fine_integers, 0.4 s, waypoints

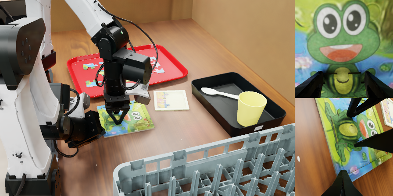R 155 0 18, 64 45 -62, 76 -31 57, 0. L 211 61 15, -1 0 -100, -8 -100 0, 50. Camera 101 -631 570, 23 78 -58, 96 -28 0
15528,-22,1763,20824,17974,13292,0,21124,6119,1497,31386,-1237,-195,4995

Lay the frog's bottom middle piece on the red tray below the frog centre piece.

15154,-325,1207,20875,18322,12994,0,21068,6200,1593,31385,-1177,-156,3492
